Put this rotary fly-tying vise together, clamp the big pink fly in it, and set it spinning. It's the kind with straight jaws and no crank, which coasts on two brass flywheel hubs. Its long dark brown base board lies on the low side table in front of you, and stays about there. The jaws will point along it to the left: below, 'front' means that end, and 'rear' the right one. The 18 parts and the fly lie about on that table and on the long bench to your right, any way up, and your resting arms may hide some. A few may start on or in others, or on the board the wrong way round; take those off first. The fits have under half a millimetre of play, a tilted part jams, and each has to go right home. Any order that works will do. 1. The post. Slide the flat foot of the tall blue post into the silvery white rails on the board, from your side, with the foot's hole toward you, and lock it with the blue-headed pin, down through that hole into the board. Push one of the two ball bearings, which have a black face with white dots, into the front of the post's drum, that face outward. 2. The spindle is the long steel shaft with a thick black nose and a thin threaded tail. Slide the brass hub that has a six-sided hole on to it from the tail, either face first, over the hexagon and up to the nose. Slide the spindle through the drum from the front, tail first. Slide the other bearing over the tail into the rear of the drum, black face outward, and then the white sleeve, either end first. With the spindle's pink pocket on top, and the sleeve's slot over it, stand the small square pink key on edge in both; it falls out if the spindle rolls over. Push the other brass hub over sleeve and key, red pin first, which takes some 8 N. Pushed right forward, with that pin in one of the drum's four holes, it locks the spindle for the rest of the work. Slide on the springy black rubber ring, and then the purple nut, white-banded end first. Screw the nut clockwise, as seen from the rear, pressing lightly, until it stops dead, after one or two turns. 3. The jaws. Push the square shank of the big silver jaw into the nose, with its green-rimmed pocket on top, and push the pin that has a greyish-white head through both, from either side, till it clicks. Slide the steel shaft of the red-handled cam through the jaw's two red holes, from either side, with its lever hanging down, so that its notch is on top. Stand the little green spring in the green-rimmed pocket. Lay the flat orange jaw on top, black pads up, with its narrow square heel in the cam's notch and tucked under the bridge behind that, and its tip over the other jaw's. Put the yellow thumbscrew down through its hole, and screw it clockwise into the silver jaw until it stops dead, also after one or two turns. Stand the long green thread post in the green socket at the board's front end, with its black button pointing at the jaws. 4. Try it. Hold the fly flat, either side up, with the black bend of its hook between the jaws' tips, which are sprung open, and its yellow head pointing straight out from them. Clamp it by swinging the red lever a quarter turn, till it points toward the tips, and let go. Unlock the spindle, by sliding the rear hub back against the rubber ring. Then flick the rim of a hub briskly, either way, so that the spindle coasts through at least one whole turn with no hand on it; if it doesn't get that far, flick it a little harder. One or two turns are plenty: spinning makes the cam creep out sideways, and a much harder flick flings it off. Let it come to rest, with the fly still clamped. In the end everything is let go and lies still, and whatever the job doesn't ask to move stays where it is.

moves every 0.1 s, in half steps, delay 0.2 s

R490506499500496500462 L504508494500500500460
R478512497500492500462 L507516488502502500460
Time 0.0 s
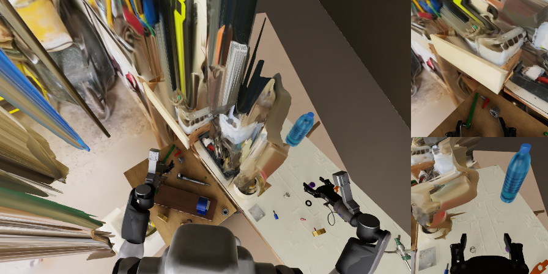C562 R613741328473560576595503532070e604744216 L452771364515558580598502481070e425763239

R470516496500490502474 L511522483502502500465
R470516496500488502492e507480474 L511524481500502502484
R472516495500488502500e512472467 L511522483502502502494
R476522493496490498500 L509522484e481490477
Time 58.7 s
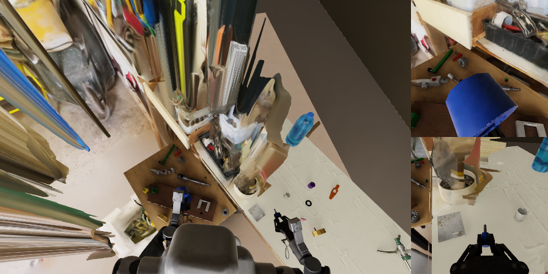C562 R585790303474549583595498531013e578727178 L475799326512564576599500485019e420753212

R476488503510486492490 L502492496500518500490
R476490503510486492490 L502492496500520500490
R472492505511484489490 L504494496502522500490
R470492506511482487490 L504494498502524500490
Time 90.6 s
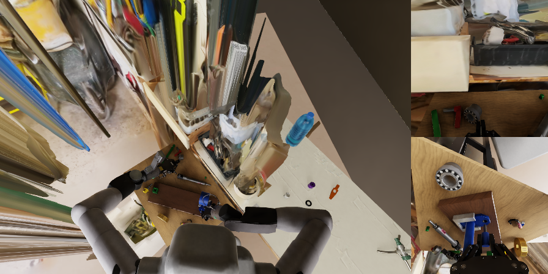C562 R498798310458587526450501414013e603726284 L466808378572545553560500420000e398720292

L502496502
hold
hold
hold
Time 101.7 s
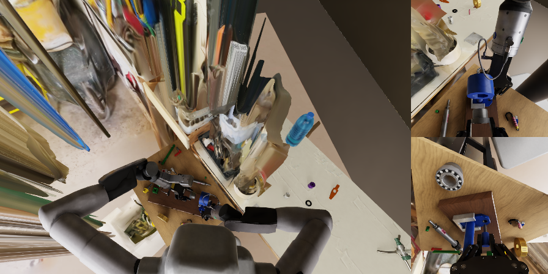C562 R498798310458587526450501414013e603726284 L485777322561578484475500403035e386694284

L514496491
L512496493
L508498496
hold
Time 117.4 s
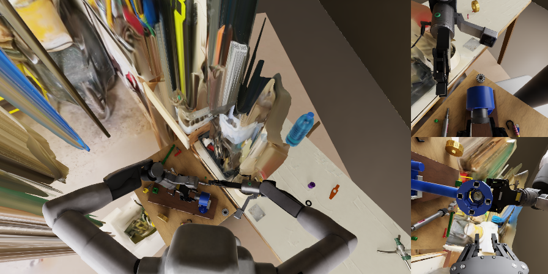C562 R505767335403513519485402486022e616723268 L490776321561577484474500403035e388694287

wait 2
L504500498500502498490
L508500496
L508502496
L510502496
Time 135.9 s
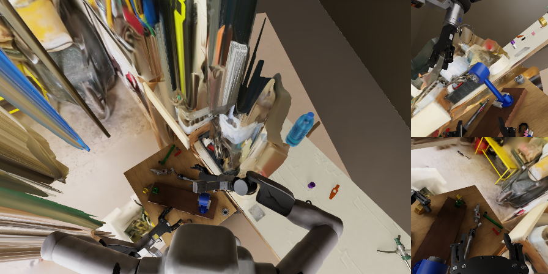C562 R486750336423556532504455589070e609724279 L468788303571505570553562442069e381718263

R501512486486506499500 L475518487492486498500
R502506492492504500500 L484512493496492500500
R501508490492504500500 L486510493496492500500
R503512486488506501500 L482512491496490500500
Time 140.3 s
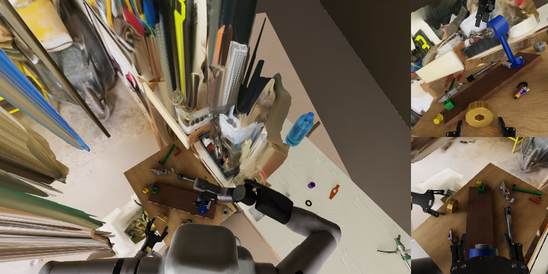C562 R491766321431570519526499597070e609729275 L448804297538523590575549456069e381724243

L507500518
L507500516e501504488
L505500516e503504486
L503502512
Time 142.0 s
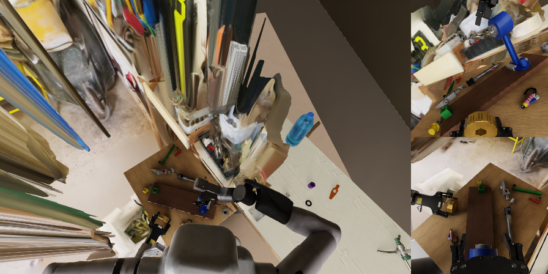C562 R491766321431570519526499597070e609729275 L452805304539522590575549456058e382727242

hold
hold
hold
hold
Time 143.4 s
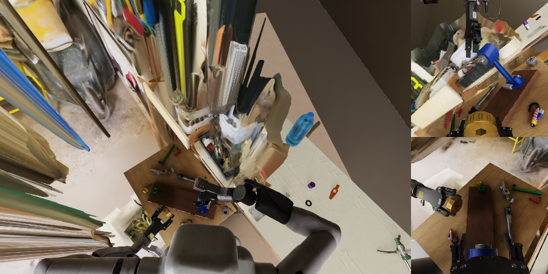C562 R491766321431570519526499597070e609729275 L459791308561506579555567451058e380721246

L519480527526526509490e504510504
L519478527526526509490e504512506
L517478527527524511490
L519480523527524511490
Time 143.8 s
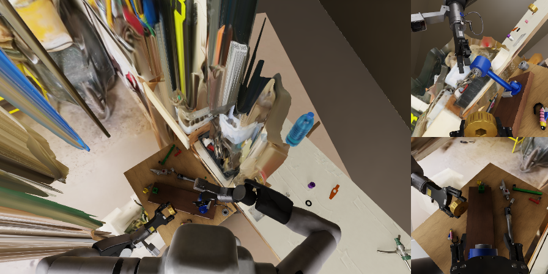C562 R491766321431570519526499597070e609729275 L464788311576498565540579455058e380722248

L519478527526524509490
L521478527526526509490
L519476529526526509490
L519476529526526509490
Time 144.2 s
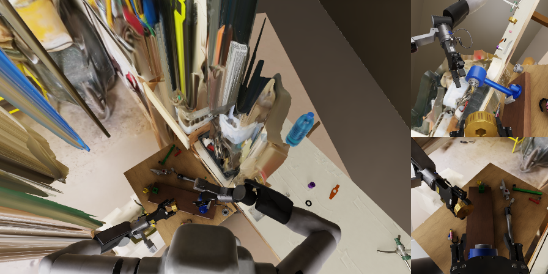C562 R491766321431570519526499597070e609729275 L468785314588495548526589463058e381724251

L519478529526524509490
L521476529528524509490
L521474529528526507490
L520472531526526507490
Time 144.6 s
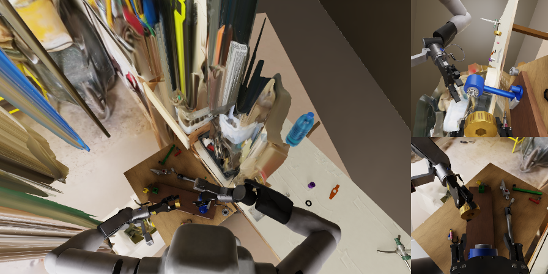C562 R491766321431570519526499597070e609729275 L473782317596495528512596476058e383726256

L522474533526524507490
L523474529524522507490
L517478521516514503490
L515482513508506500490
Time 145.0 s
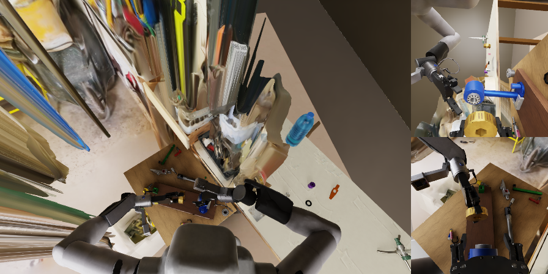C562 R491766321431570519526499597070e609729275 L477779321600499508502600492058e386729263

L516490505504502500490
L518492503504502498490
L518488503504502498490
L516490503504502498490
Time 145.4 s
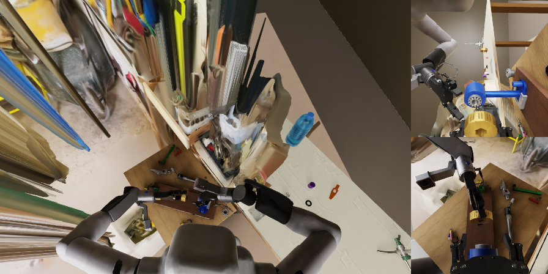C562 R491766321431570519526499597070e609729275 L480777322600500503500600497058e388730266

L516490503504502498490
L518490503504502498490
L512492503
L504492504
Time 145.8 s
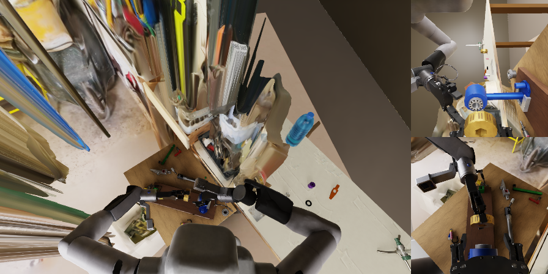C562 R491766321431570519526499597070e609729275 L483777322600500501500600499058e388731267

L502492504
L502492504
L500492504
L500492504
L500494504
L500494504
L500494504
L500492504
L500492504
L500494504
L500494504
R492506500 L500492504
R484510503498502500500 L500490504
R482512501 L498490506
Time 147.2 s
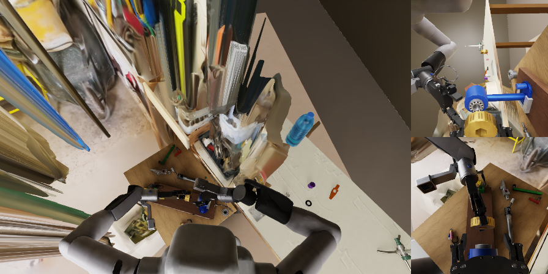C562 R491766321431570519526499596070e608729275 L485777322600500500500600500058e389731267

R482512499 L498492506500502498490
R484512499 L498492504
R488510501e495494514 L500494504
R490510501e497490514 L500494502
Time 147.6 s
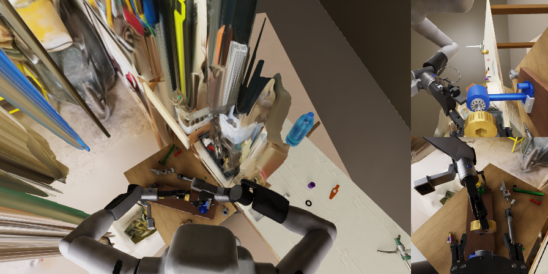C562 R488768321431570519527500596070e606731276 L484776322600500500500600500058e389731267

R492508504 L500492502
R492508502 L498492502
R490508501 L498492504
R492508502 L498492504498500498490
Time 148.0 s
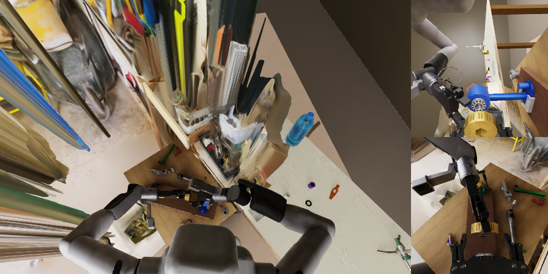C562 R486770322432570519527500596070e605731278 L484775323600500499500600500058e389731268

R492508500 L498492504
R492506500 L498492504
R492506500e497492510 L498494504
R492508500e497492510 L498494504
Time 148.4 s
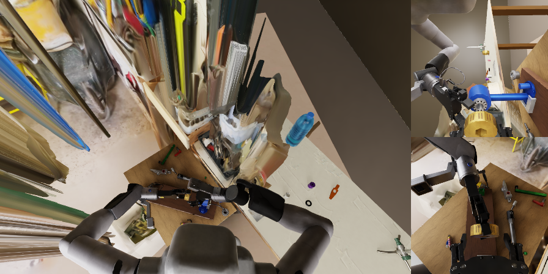C562 R484771322432570519527500596070e604731279 L484775323600499499501600499058e389731268

R494508502 L498494504
R494506502 L498496504
R492506502 L498496502
R492506502 L498496502
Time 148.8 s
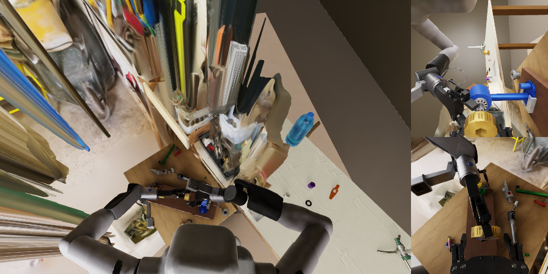C562 R483772322432570519527500596070e603730280 L484775323600499499501600499058e389730268

R492508500 L498496502e498492508
R494506500 L500496502e498492508
R498504498
hold
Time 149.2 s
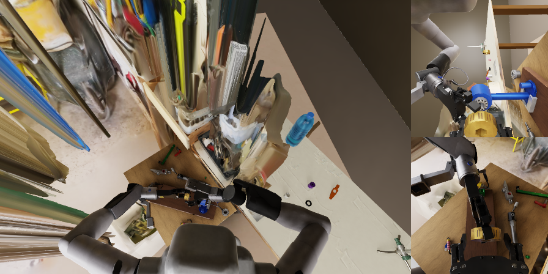C562 R482773323432570519527500596070e603731281 L484774323600499499501600499058e388730268

hold
R496504500
R494506502
R492506502
R492506502
R492506500
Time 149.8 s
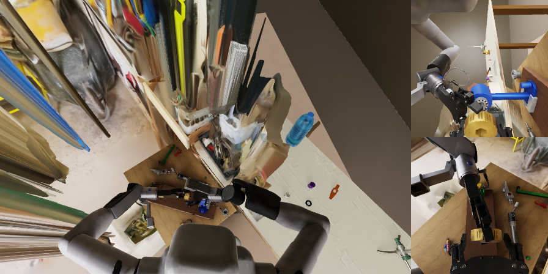C562 R481774323432570519527500596070e602731281 L484774323600499499501600499058e388729269

R494506500
R492506500
R492506502e495494510
R492508502e495494510
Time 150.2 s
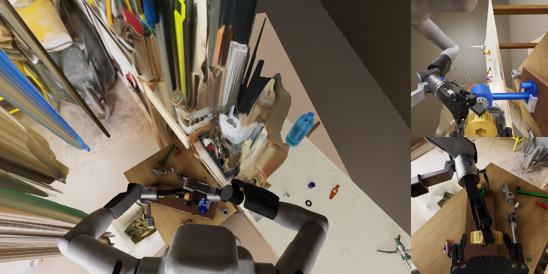C562 R480775323432570519527500596070e601732282 L484774323600499499501600499058e388729269

R494504504
R496502502500498500490
R498500500500498500490
R500500502500500500494
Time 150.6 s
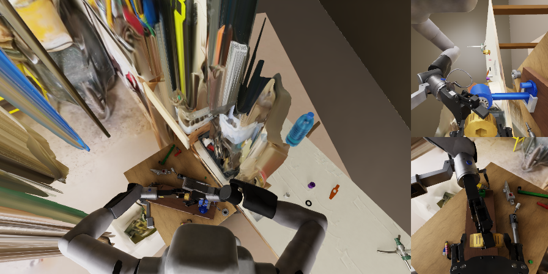C562 R479776324431570519527500596068e600731283 L484774323600499499501600499058e388729269

hold
hold
hold
R498498500500500500460
R500500500500500500460
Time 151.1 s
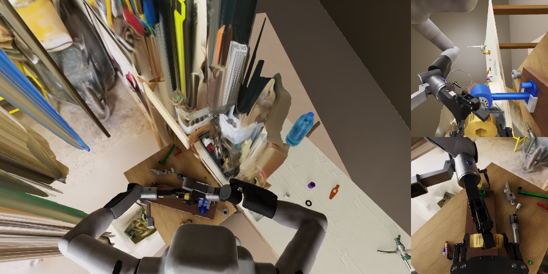C562 R479776324431570519526500596061e600731283 L484774323600499499501600499058e388729269

R498500498500500500460
R498500498500500500460
R498498498500500500460
R498500498
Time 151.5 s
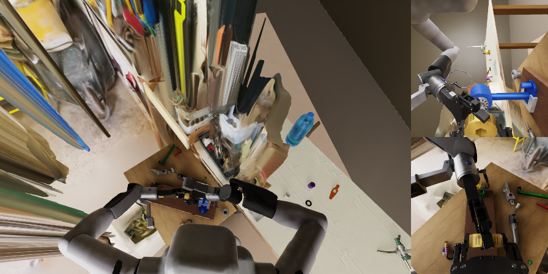C562 R479776324431570519527500596058e600731283 L484774323600499499501600499058e388729269

hold
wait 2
L500500500500500498514
L500500500500500498511
L500500500500500500509
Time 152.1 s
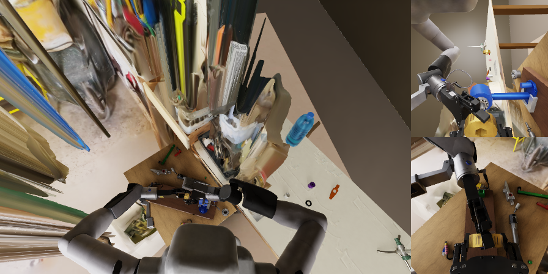C562 R479776324432570519527500596058e600731283 L484774323600499499501600499058e388729269

L500506500
L500506500
L500506500
L498506500
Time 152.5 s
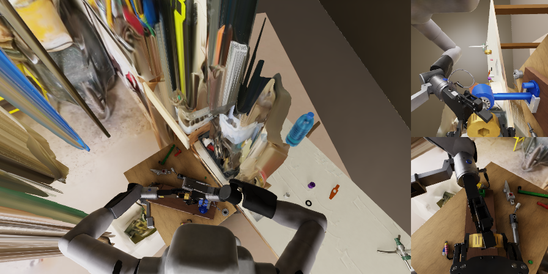C562 R479777324432571519527500596058e600731283 L484773323600497499503600499068e388730269

L498506500
L500506498
L500506498
L498506498
L498506498
L498506498
L498506498
L498506500
L498506500
L500506498
L500504498
L500504498
L500504498
L500504500
L500504500
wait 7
L488500499
L476500499
L468502502
L466502502
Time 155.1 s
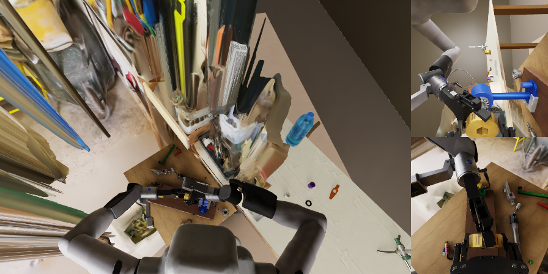C562 R479776324432570519527500596058e600731283 L483774323600498499502600499068e388729269

L470500502
L472504507494498504500
L473508511488496509500
L471510513488494509500
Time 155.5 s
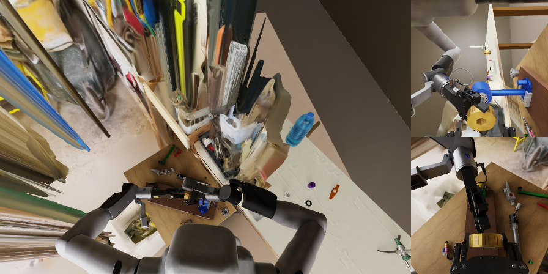C562 R479776324432570519527500596058e600731283 L477774323600499499501600498068e387728268

L475508511490494508500
R502502500 L481510519485492511500
R504506500500500496490 L487512523479492515500
R506508500 L493506518483494511500
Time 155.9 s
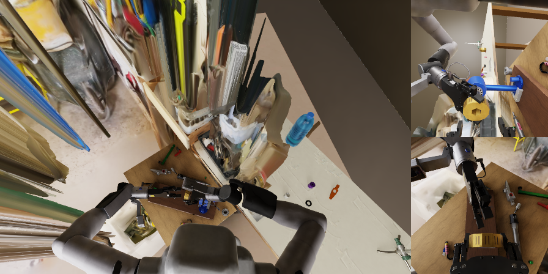C562 R479776324431570519527500596058e600731283 L473777326600505503495599489068e386726267

R502504500 L493506518483494511467
R502504500 L493512520479492515467e491472510
R502504500e502490506 L493508514485494513478e493472512
R502504502e502490506 L493510514485494513495
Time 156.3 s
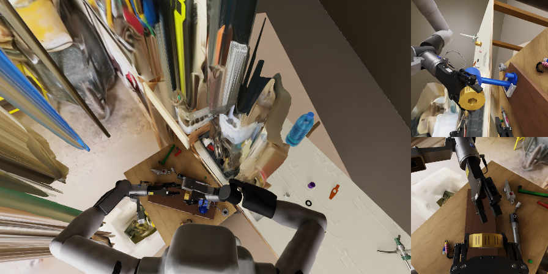C562 R479777324432571519527500596058e600731284 L471779330599516507487595473049e385723267

R504504504 L493512520479492515500
R504504504 L493508514483494513500
R504504502 L493508516483494513500
R504504502 L493514520479492515500
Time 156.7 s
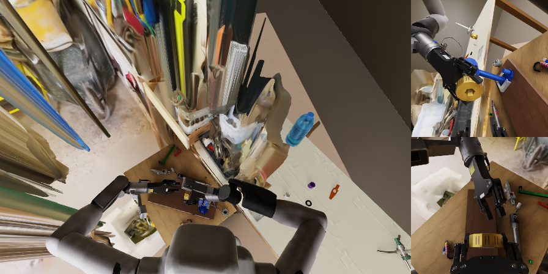C562 R479777324432571519526500596058e600730284 L470782334596527509479589460036e384719270

R504504502 L495508518485494511500
R504504502 L493508518485494513500
L491514520479492515500
L495508516485494511500
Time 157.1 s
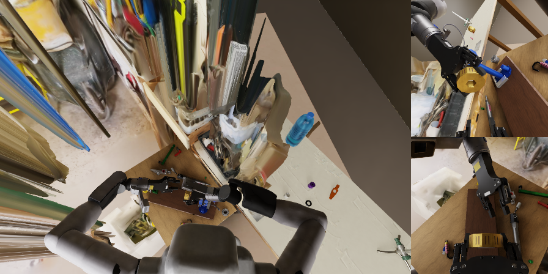C562 R479777324433571519527500596058e600730284 L469785337593537509473580447036e384717272

L495510518483492513500
L495514522477490515500
L499508516485494511500
L497510518485494513500
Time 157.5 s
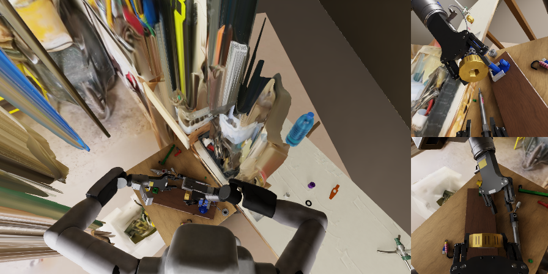C562 R479777324433572519527500596058e600730284 L467788341588547508469568434036e384714274

L493514522477492515500
L497508520483494511500
L497510520485494513500
L493514522479492515500
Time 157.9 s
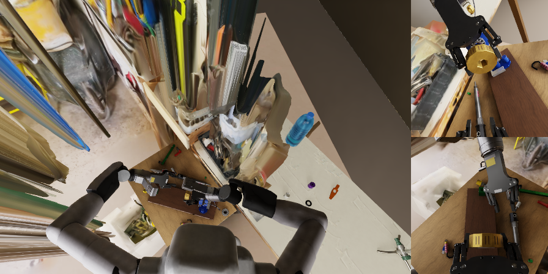C562 R480777324433572519527500596058e600730284 L466791344583556505467555424036e385713278

L497508520483492511500
L495510520483492513500
L493514520479492515500
Re502490504 L497508520485494511500
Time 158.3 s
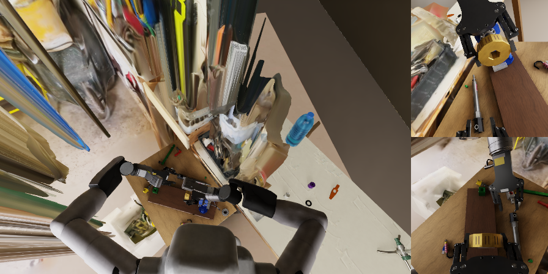C562 R480777324433572519527500596058e600730284 L465793348576564501466541415036e388713282

Re502490506 L497508518485494511500
L495512518483492511500
L497510520485492511500
L499506512488496509500
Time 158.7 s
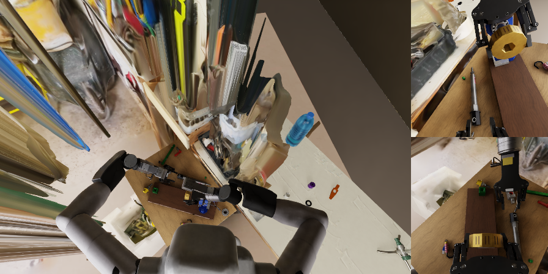C562 R480777324433572519527500596058e600729285 L463796351570571495467526409036e391713286

L499504512490496506500
L499508512488494507500
L499508512488494509500
L499506512488496509500
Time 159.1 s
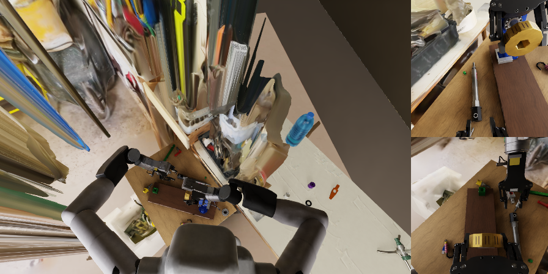C562 R480777324433572519527500596058e600729285 L462798353566575491469516406036e394714290

L499504512490496506500
L500504508494498502500
L502506502496498502500e509488514
L504508502e509486514
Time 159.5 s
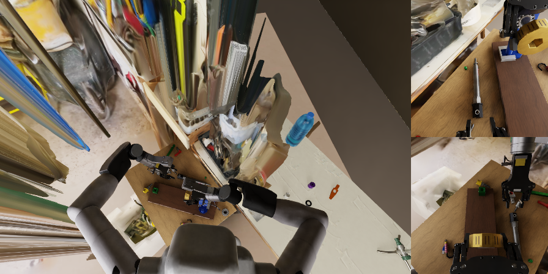C562 R480777324433572519527500596058e600729285 L462799355562577487471507405036e398714294

L502508502
L504506502498500502500
L504506502496498502500
L504506502
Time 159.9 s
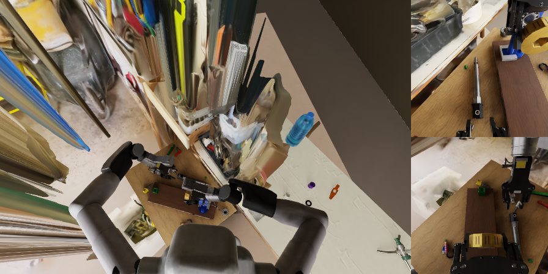C562 R480777324433572519527500596058e600729285 L463801356561578486472505404036e399713296

L504508502496498500500
L504510502
L504510500496498502500e511494511
L504510498e511490511
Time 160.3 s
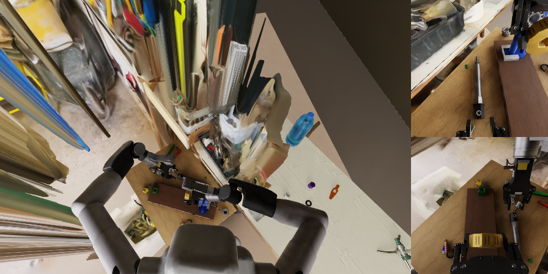C562 R480777324433572519527500596058e600729285 L463802356561578485472503404036e401713297

L502508502498500504500
L502504502
hold
hold
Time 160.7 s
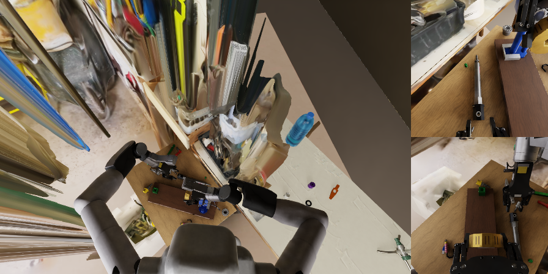C562 R480777324433572519527500596058e600729285 L464804356560579484473501404036e403712299

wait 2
L510512499
L516522499498498500500
L518526497
L510518497
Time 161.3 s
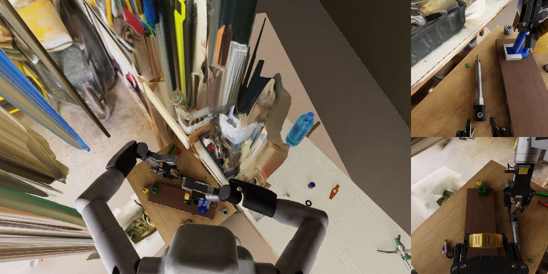C562 R480777324433572519527500596058e600729285 L465805356559579484473501404036e404713300

L508514496
L508514498
L508514496
L508512496
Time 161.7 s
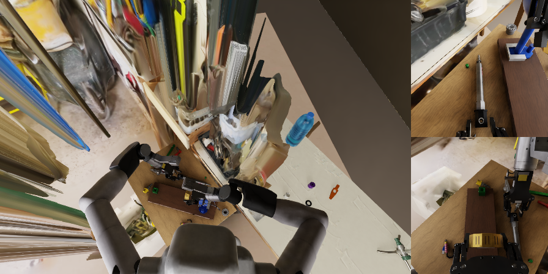C562 R480777324433572519527500596058e600729285 L467808356559579484474500404036e406715300

L506512496
L508514496e510498509
L508514496e512498509
L504508498
